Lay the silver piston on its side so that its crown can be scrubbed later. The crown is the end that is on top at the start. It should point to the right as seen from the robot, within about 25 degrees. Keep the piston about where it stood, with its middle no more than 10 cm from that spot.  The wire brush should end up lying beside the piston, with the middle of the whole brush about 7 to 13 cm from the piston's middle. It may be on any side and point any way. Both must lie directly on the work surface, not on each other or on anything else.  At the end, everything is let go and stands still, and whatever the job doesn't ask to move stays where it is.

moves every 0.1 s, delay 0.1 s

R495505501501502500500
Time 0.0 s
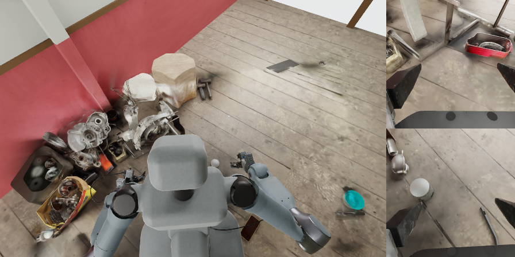C559 R567824371483582555595499531102e611730251 L401824356517559579598497481102e395738215

R490510502502505500500
R481518502504509501500e493518504
R475523503505511501500e489525505
R474526500503509501500
R473525502504510501500
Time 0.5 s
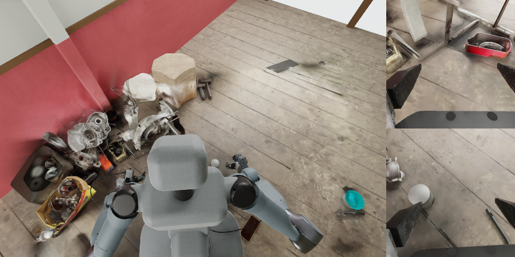C559 R561831372491578562598497518102e606738251 L401824356517559579598497481102e395738215

R473526504505512501500
R469528502505512502500e465538499
R481518501503507501500e482521503
R482519501502507500500
R480522504504510500500
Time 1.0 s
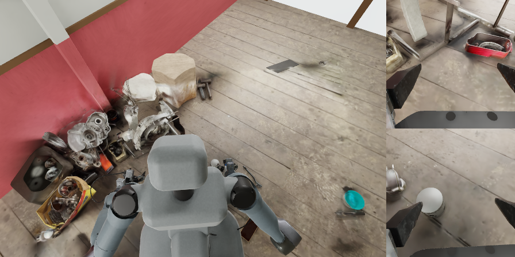C559 R550842374503572569600497499102e590755249 L401824356517559579598497481102e395738215

R470529501504511502500
R482520500502507501500
R485517500502506500500
R488515503503508499500
R482518500502507501500
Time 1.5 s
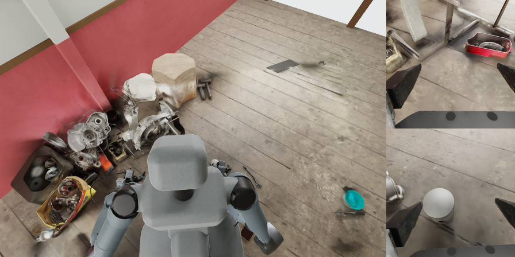C559 R540851375513568572599499484102e576765249 L401824356517559579598497481102e395738215

R487514501502505501500
R491511501502504500500
R492509500501504500500
R495506499
R496505500501502500500e504503508
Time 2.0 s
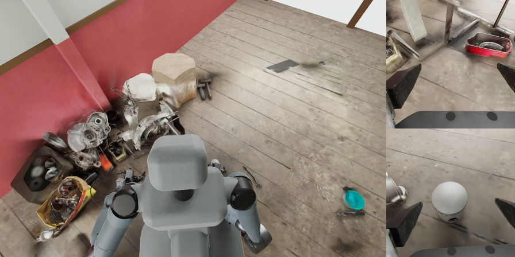C559 R535856375517566573597500477102e568770250 L401824356517559579598497481102e395738215

R497504501e505503510
R495506501500501500500
R496505501
R495505500501502500500
R496504500
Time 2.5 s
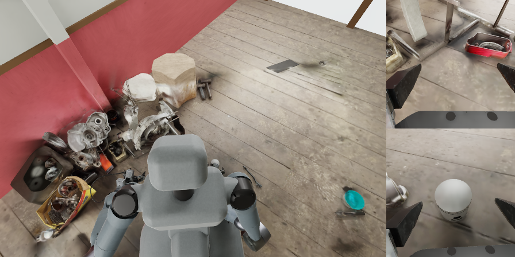C559 R534858375519565574597500475102e567771252 L401824356517559579598497481102e395738215

R497504499e505503509
Re508502509
hold
hold
hold
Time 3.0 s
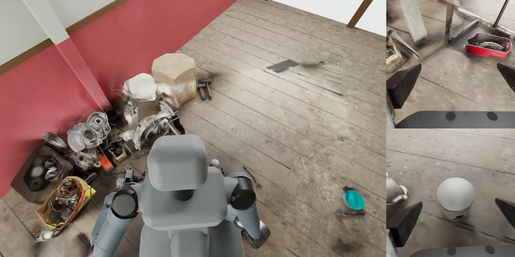C559 R533859375520564574596501474102e568772254 L401824356517559579598497481102e395738215

hold
R501506504
R502512508500501500500
R502518511
R502518511
R503516510e503506518
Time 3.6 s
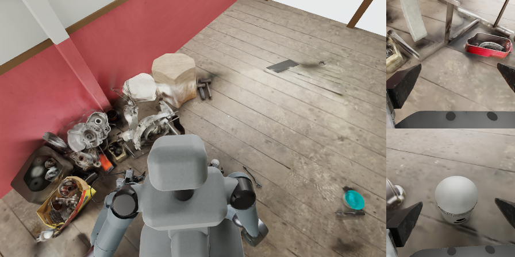C559 R533864378520564574596500473102e566774258 L401824356517559579598497481102e395738215

R502513508e505505517
R502510507
R501507504
R501505503
R500505503
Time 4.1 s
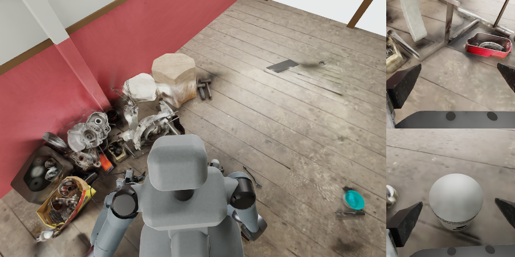C559 R535869382521564574596500473102e567776263 L401824356517559579598497481102e395738215

R499505503e504502510
R499505503500501500500e504502511
R500504504
R500505504
R500504502
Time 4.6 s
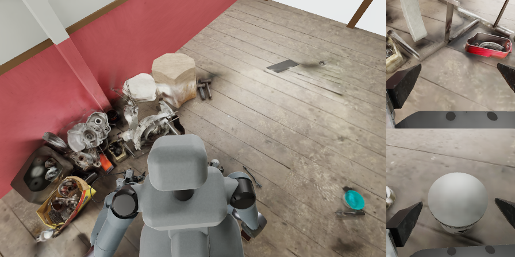C559 R535871383522564574596500472102e568777266 L401824356517559579598497481102e395738215

R498502501500500500460
R498500500500500500460
R498500500500500500460e504500503
R499500500500500501460e504500503
R499500500500499500460
